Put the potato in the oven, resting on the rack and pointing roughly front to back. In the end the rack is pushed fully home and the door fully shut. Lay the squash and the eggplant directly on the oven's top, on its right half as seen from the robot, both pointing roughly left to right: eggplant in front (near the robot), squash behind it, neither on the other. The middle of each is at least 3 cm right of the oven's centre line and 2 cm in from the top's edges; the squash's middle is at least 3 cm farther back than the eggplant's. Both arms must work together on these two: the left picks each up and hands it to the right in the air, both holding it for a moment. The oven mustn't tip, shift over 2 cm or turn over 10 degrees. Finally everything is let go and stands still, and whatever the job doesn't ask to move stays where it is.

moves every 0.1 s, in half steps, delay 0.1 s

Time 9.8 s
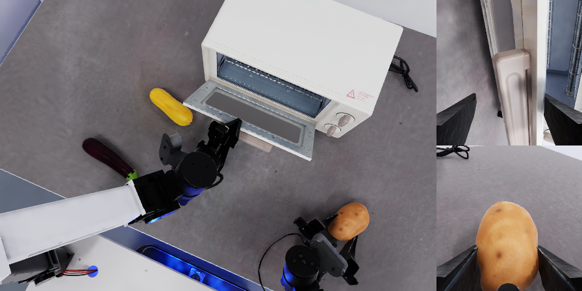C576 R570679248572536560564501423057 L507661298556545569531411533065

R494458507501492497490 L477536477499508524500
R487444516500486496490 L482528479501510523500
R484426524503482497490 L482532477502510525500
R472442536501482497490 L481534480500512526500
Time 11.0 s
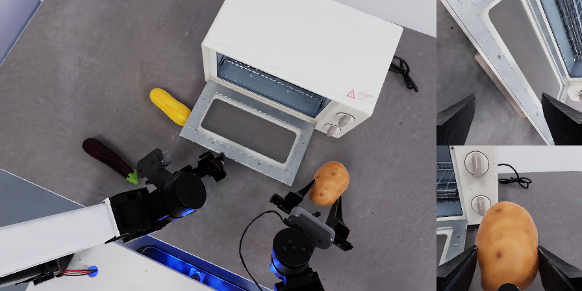C576 R554660268554533577582500443057 L494668284548567557567430524065

R451480560506488499490 L434456528511508511500
R469486539504492500490 L458470518508506508500
R469486539504492500490 L458476518508508509500
R463482551504490498490 L447472523508510509500
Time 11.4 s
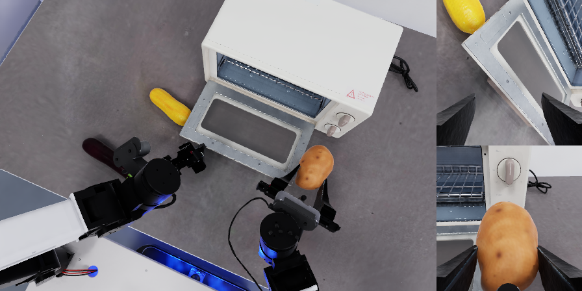C576 R546659276549532581586500448057 L484662288547567557572433520065

R451482560504488498490 L435460532511510511500
R469488539504492498490 L457472521508508508500
R469490539504492498490 L458476520507508510500
R462486549504490500490 L447470524508510509500
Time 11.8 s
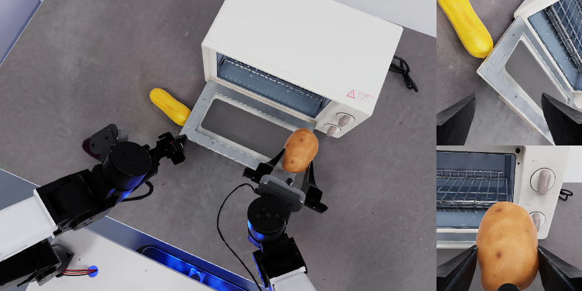C576 R539658285544531584589499454057 L475658292547568557575436514065

R456482556504488500490 L441462529510508509500
R467486540504492500490 L459468522509508507500
R473492533502494499490 L482482510507506506500
R477490532502494499490 L495490504505504502500
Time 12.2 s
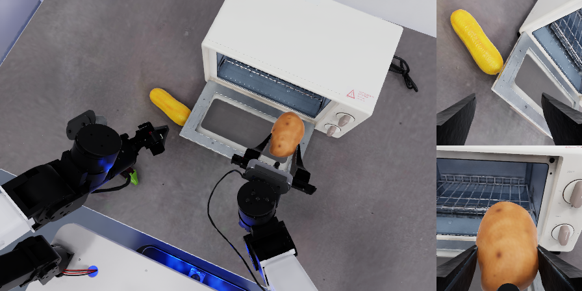C576 R532656293538530588592500460057 L466653296546568556579439510065

R476488530504494498490 L499490503
R480490526 L500488504
R483492522503498501490 L500490504
R488490518503498501490 L500490504
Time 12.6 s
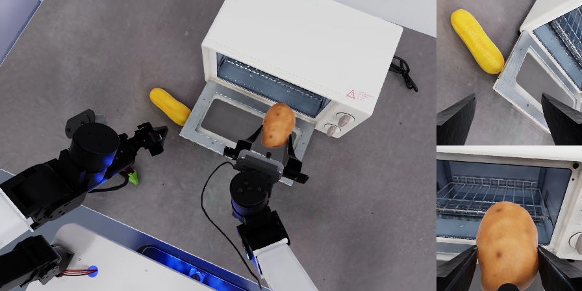C576 R528656298535529589593499464057 L466653296547569556579439508065

R491492515 L500492504
R489494515503498501490 L500494504
R489492515 L499496503
R489492515503498501490
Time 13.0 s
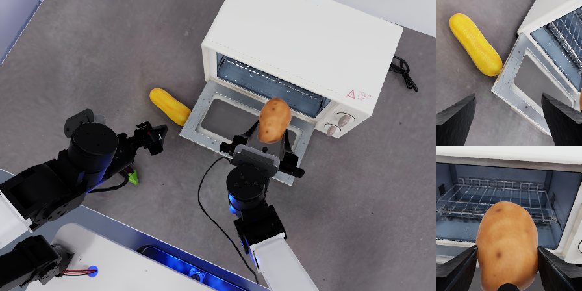C576 R526655300534529590594499465057 L466652296547568557579439507065

R493492509
R498494505
R500494504
R500494504
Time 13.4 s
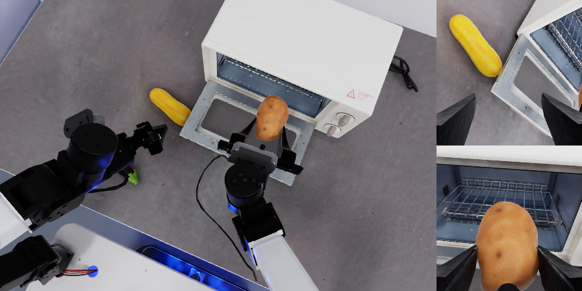C576 R525655301533529590594500466057 L466652296547567557579439507065

R500494504
R500494504
R501494502
hold
hold
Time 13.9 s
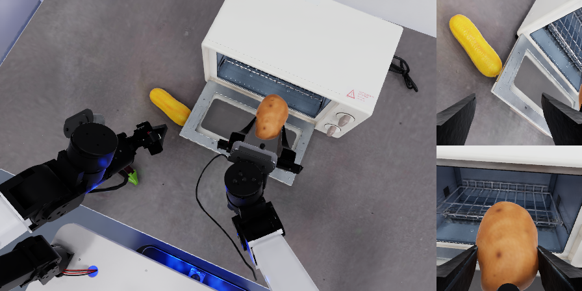C576 R525655302532529590594500466057 L466652296547567557579439507065

hold
R502498506 L500502504503506503520
R505498511 L499504509508514503520
R509502520 L499508513512526503511
R511504526 L500508515515536505500
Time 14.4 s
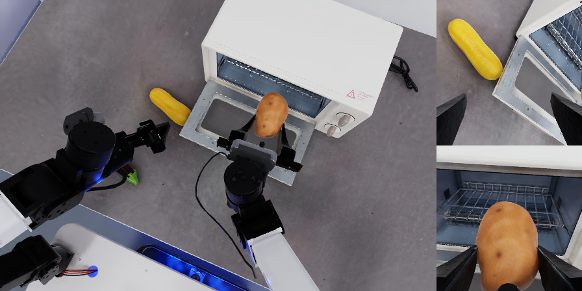C576 R525654303533528590594500466057 L465653298548566557580440501084

R510506528 L501506517519542505500
R507506527 L503506518520542507500
R507506527 L504506516520542507500
R509508527 L504506516520544507500
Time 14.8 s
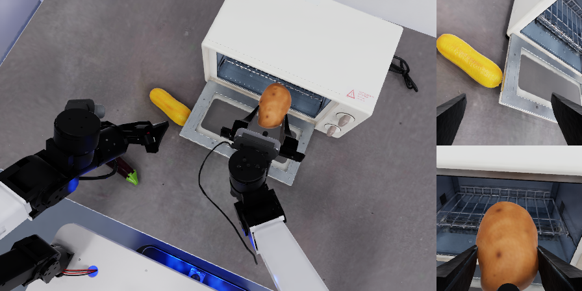C576 R527654309533528590594501465057 L464655301558563552580445477084

R509508527 L502506514519544505500
R509508527 L503506516521544504500
R509508527497496499490 L504502516521544504500
R509508527 L504500516521544504500
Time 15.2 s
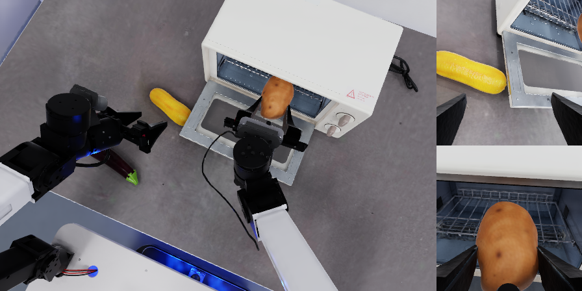C576 R529655314533528590594501466057 L463657305567560544574453452084

R509508527 L502502514521542504500
R509508527 L501506513519542505500
R509508527 L500508511519544505500
R509510527 L502506510519544505500
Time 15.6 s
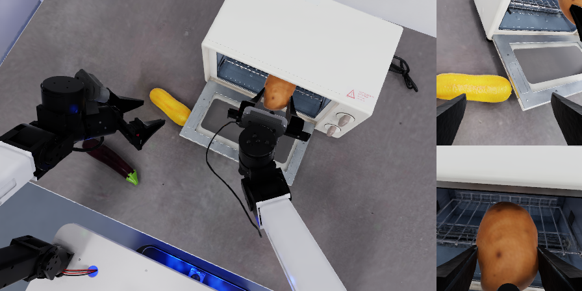C576 R531655319532528591594501466057 L463658309574558534561463430084

R508510525 L500508511517544504500
R508508523 L499510513517544504500
R506508519 L497512512517544504500
R505508517 L498512510517544504500
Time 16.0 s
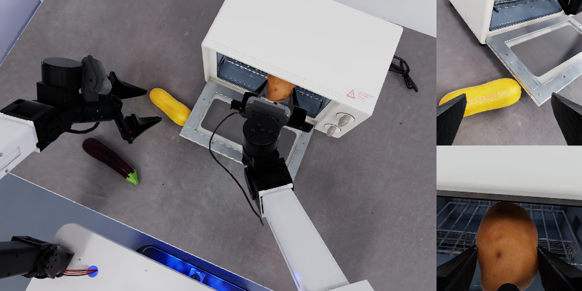C576 R532655324532528591594501466057 L462660314578558522543476413084

R505508517 L499512507517542504500
R505508517 L499512507514542503500
R505508517 L499512507514542503500
R505510517 L498512505514542503500
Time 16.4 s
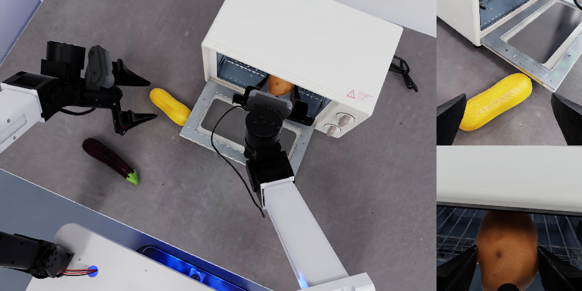C576 R533656327532528591594501466057 L461663318579561510521489403084

R506510515 L498512501513542501500
R506510515 L498510501513542501500
R505508517 L498510501512542502500
R505508517 L498510501512542502500
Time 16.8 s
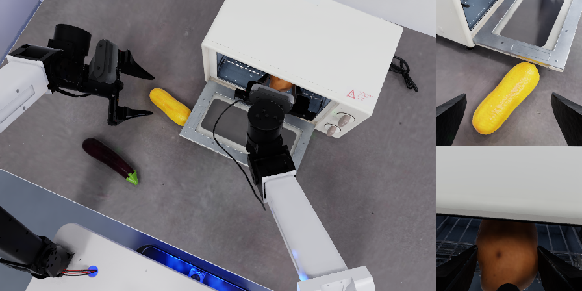C576 R534656330532528590594501466057 L460665321577564498496502400084

R504510514 L497512497512540502500
R502512510 L495514498512540503500
R502512510 L495514498510538504500
R504512509 L496514495510538504500
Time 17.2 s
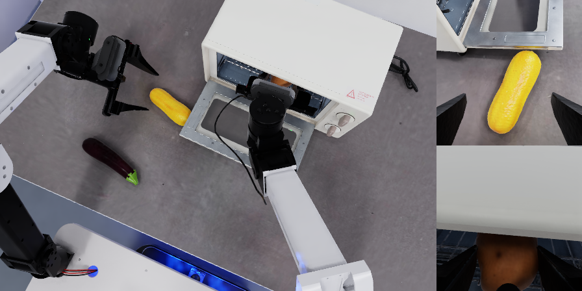C576 R535656333533528590594500466057 L459667324573568487471514405084

R504510509 L497514493509538505500
R503510507 L497514493509536505500
R501510506 L498512490502526504500
R502510506 L498512490501522502500
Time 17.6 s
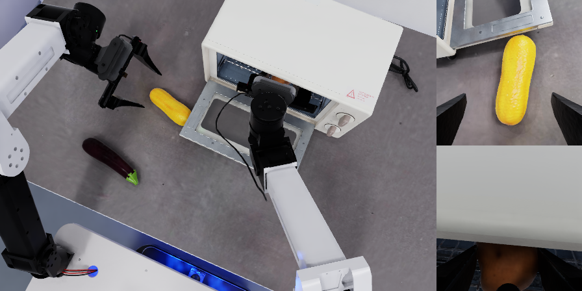C576 R536657334532528590594500466057 L459670326565573480449522417084

R502510506 L499512492501522502500
R503510507 L498512494501524502500
R502508504497498499530 L500508489496514502500
R501508502497498499530 L500504485493506499500
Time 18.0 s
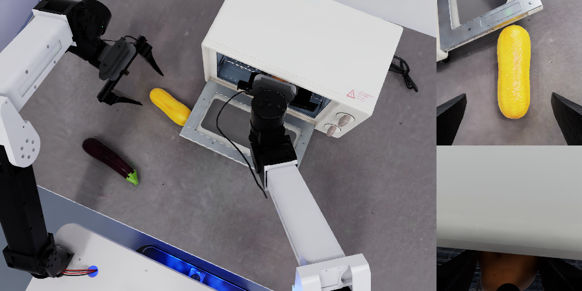C576 R536657335533528590594500466060 L458672328560576476437526427084

R500508500498500501523 L502502484490500498500
R500506500498500501505 L503500486490498498500
R498506501 L501500487488498498500
R498508501 L502498488490498498500
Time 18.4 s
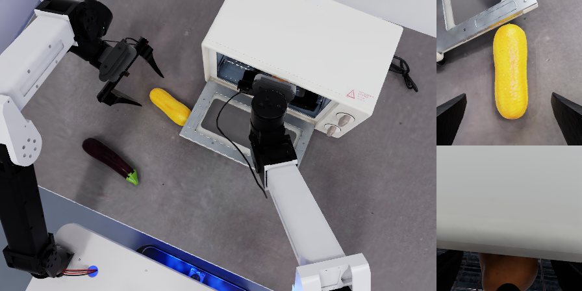C576 R536657335532528590594500466085 L458672327559576475436526428084

R500506500 L502498490492498497500
L504500494495498498500
L501500497
hold
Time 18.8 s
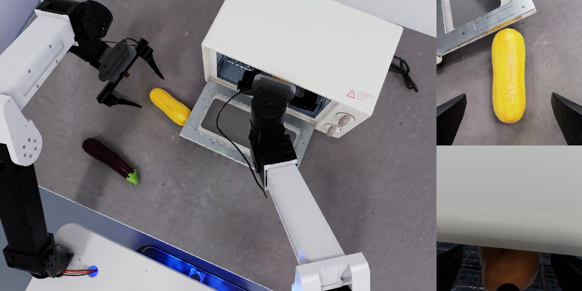C576 R536658335532529590594500466085 L458672326560575473436525427084

hold
hold
hold
R494500481 L506510498
R485498461 L511520495
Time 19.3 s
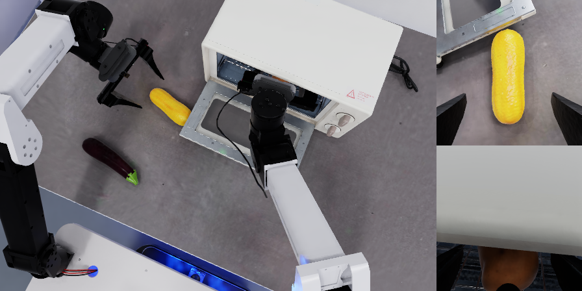C576 R536659335532529590594500466085 L458672326560575472436524427084

R478490442 L518530497
R472478434506500499500 L521534498
R478478442506500499500 L519530498
R482484442 L519532498
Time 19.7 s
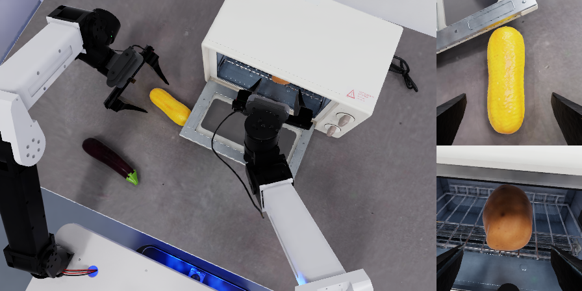C576 R532660324531530590595499468085 L461678324560575472436523426084

R483488433 L519534498
R486486441 L519532498
R485488439503500503460 L512518502
R488492431501498502460 L505504502
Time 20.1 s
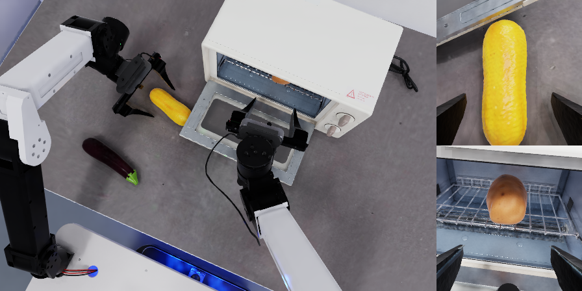C576 R529660312531530590595498468079 L463683324560575472436523426084

R488496425499496503460
R489492455501498502460
R492494456501498502460
R493500438499498503475
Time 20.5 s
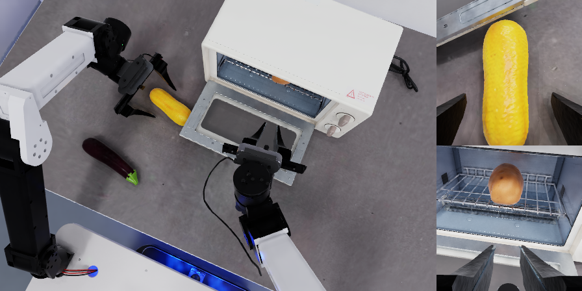C576 R527660301529532590595499470016 L464684324560575472436523427084

R491502423497496503495
R494496455
R496496454501498502500 L501498502500498500460
R493500438499498503500 L500500500500500500460
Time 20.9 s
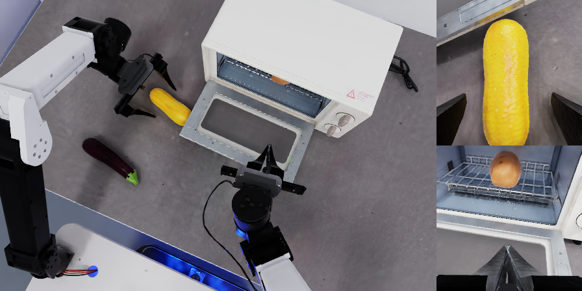C576 R526662290526536590596499473000 L464684324560575472436524427078

R490502424499496503500 L500500500500500500460
R496498454 L500500500500500500475
R498506455498498501500 L500500500500500500484
R500514444498498501500 L500500500500500500485
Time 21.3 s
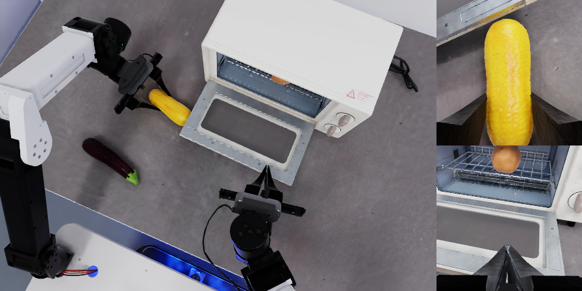C576 R524664279523538590597499476000 L464684324560575472437524426042

R497522432496496502500 L500500500500500500485
R504538448497496503500
R512552467497496503500
R511546480497496503500
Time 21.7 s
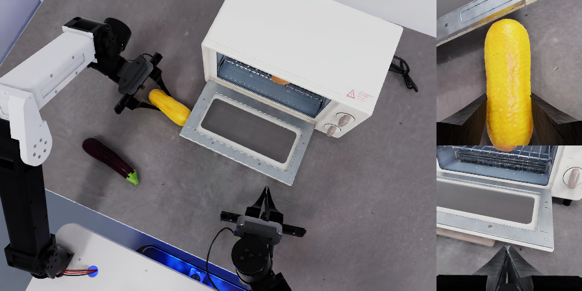C576 R525671268520542588598498479000 L464684324560575472437524426041

R513538501500496504500
R515532515502496504500
R518532516
R511516511503496501500
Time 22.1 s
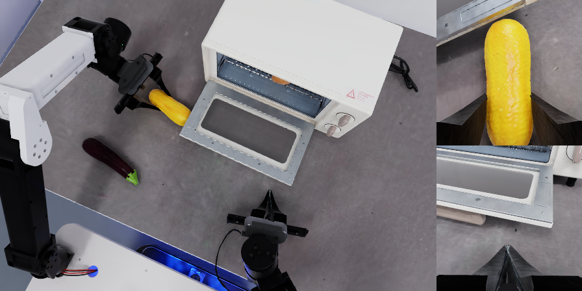C576 R528680268518545587598500480000 L464684324560575472437524426041

R509500516
R509494520
R509494520
R507496517
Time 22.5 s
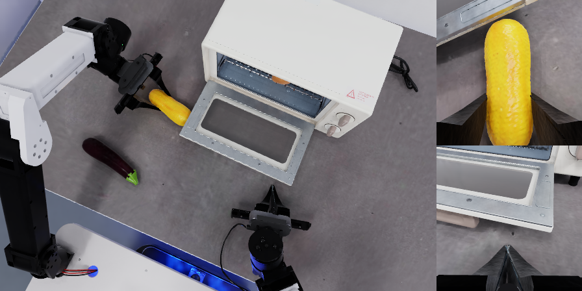C576 R530682271516545588598501481000 L464684324560575472437524426041

R508496514
R507498512
R507498510
R507498510
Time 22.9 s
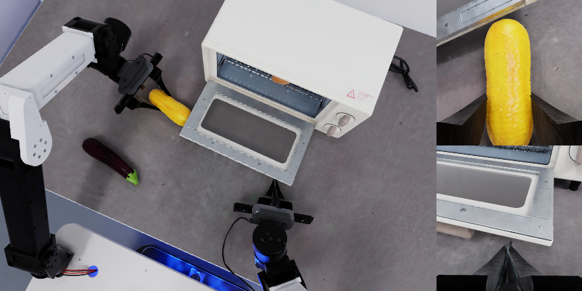C576 R531682274516544588598501481000 L464684324560575472437524426041

R504498505
hold
hold
hold
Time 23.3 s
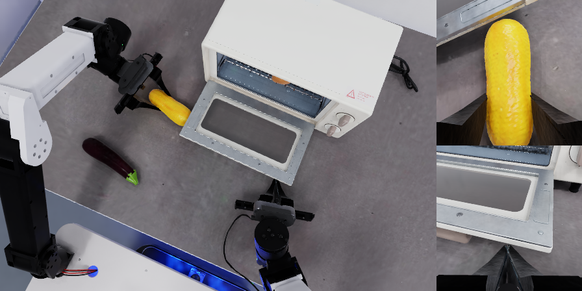C576 R532682276516544588598501481000 L464684324560575472437524426041

R506484508
R510470519
R510444519500498500500
R508426514502496499500
R510412519507502510500
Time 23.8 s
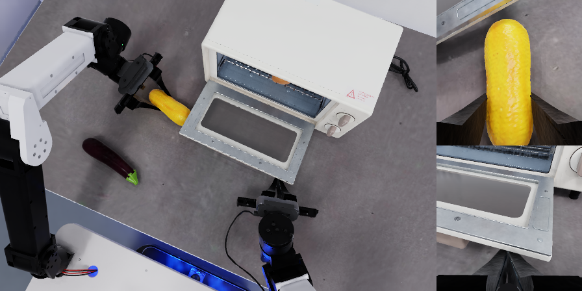C576 R533677277515546587599500483000 L464684324560575472437524426041

R513416525507508521500
R510440519506508519500
R512444523506508524500
R515440531505510526500
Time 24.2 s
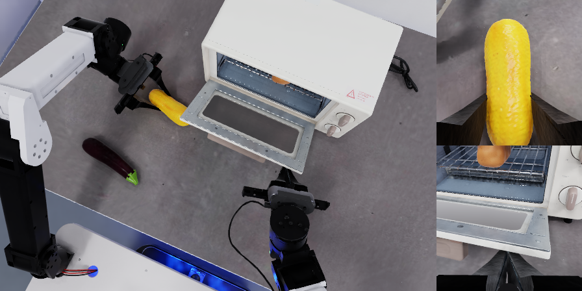C576 R534664281512545588598510481000 L464684324560575472437524426041

R516444528506510524500
R519444535506510525500 L498476496500498500490
R523446544504510531500 L498452494500496500490
R526446550506510530500 L496430491500494500490
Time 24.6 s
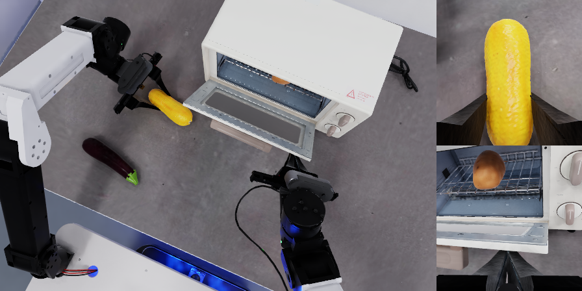C576 R537655288510546588594526476000 L464681324560575473437524426041

R521458545505510528500 L493426490498492501490
R518472538504508524500 L495428489497492499490
R517478534502508525500 L495426489497494499490
R517482536502508525500 L495424487496494500490
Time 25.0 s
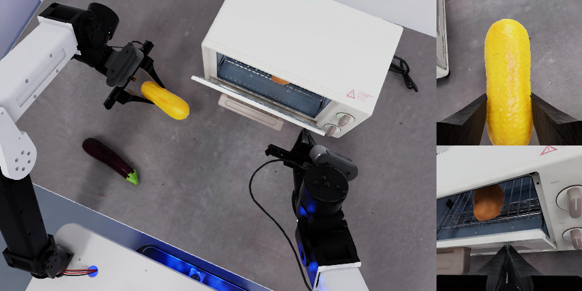C576 R541647296508544589586542472000 L463667323562575476440525424041

R515484535501508523500 L495426487496492500490
R509486511500506520500 L496426484496492500490
R504486490496504517500 L498426486497492499490
R502484480495504515500 L500428485497492499490
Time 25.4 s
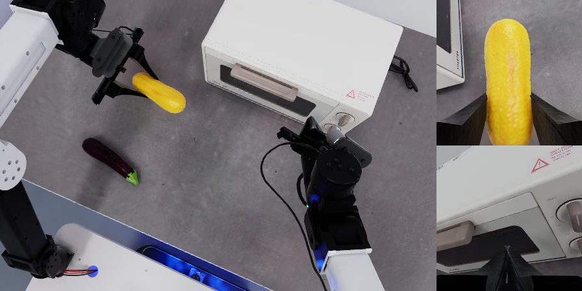C576 R544645301506546589579552468000 L462653321563575479444525421041

R502478473495506519500 L516434476497488499490
R500476465495506524500 L530440468496486500490
R501476462493508525500 L538444467497484499490
R500478465493508525540 L549462466497480499490
